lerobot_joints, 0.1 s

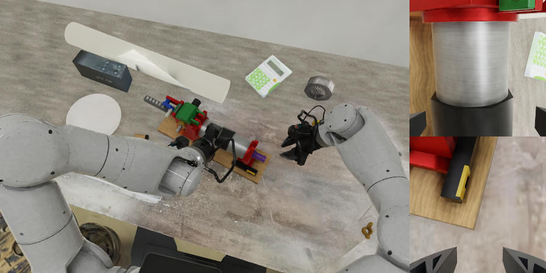R joints 20 -46 -43 -69 56 7 68, 484 -218 74, -6 45 -89, 100 -3 -8, 32. L joints -49 -71 50 -129 101 -36 -19, 438 17 143, 68 -22 -70, 67 -20 72, 83. Camera 105 -29 965, 38 9 -92, 23 -97 0
{"right_j1.pos": 19.5, "right_j2.pos": -45.6, "right_j3.pos": -43.0, "right_j4.pos": -69.4, "right_j5.pos": 56.0, "right_j6.pos": 7.0, "right_j7.pos": 67.8, "right_grip.pos": 36, "left_j1.pos": -49.0, "left_j2.pos": -70.6, "left_j3.pos": 49.7, "left_j4.pos": -128.7, "left_j5.pos": 101.3, "left_j6.pos": -36.4, "left_j7.pos": -19.2, "left_grip.pos": 92}

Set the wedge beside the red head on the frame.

{"right_j1.pos": 21.3, "right_j2.pos": -53.4, "right_j3.pos": -46.1, "right_j4.pos": -63.0, "right_j5.pos": 46.1, "right_j6.pos": 4.9, "right_j7.pos": 67.1, "right_grip.pos": 43, "left_j1.pos": -48.9, "left_j2.pos": -70.7, "left_j3.pos": 49.5, "left_j4.pos": -128.9, "left_j5.pos": 101.2, "left_j6.pos": -36.2, "left_j7.pos": -18.7, "left_grip.pos": 92}
